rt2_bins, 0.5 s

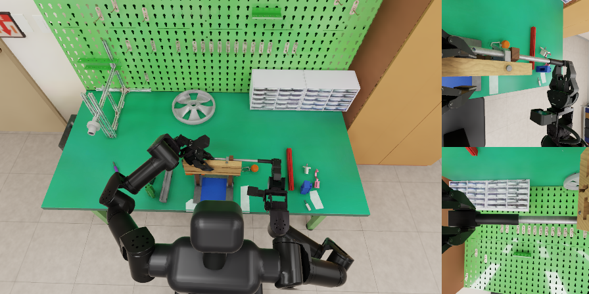R 495 -263 293, 100 -5 1, -1 3 100, 26. L 473 46 293, -3 -69 -72, -100 2 2, 44. Camera -151 -29 1428, 54 2 -84, 4 -100 0

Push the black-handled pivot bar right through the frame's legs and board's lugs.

0 128 128 128 128 128 128 226 128 152 153 128 128 128 146
